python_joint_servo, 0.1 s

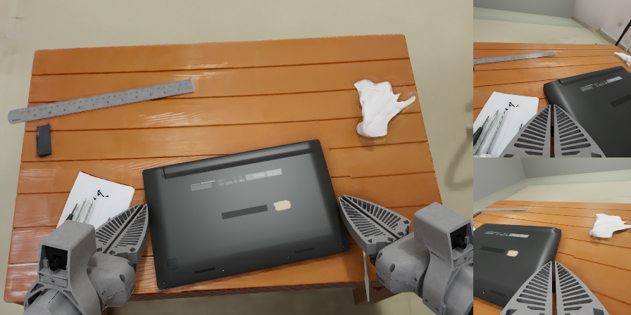R joints -58 -3 -9 -126 -2 -66 19, 555 -62 27, 70 38 -61, 38 -91 -14, 2. L joints 63 37 -8 -117 -43 54 -8, 562 263 25, 71 -31 -63, -28 -95 15, 2. Camera 397 142 675, 36 -5 -93, -7 -100 3
right.servo_j([-1.012, -0.058, -0.149, -2.191, -0.034, -1.143, 0.329])
right.gripper.move(0.002)
left.servo_j([1.094, 0.642, -0.148, -2.039, -0.744, 0.939, -0.134])
left.gripper.move(0.002)

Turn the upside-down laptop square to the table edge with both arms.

right.servo_j([-1.048, -0.032, -0.164, -2.214, -0.040, -1.162, 0.305])
right.gripper.move(0.004)
left.servo_j([1.063, 0.671, -0.125, -2.003, -0.739, 0.917, -0.185])
left.gripper.move(0.004)
